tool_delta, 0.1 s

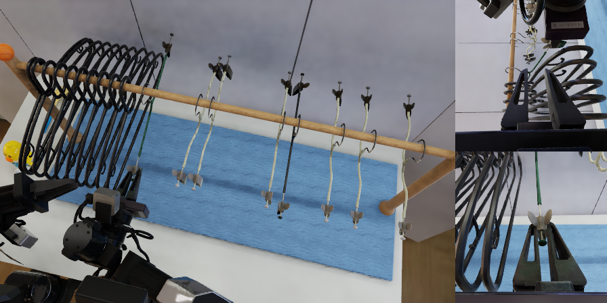R -200 729 283, 23 5 97, 97 1 -23, 13. L -318 689 246, 97 -1 25, 1 100 0, 21. Camera 982, 0 91 42, 100 0 0

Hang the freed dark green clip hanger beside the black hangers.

R498500502500496499487 L500500500500500500501
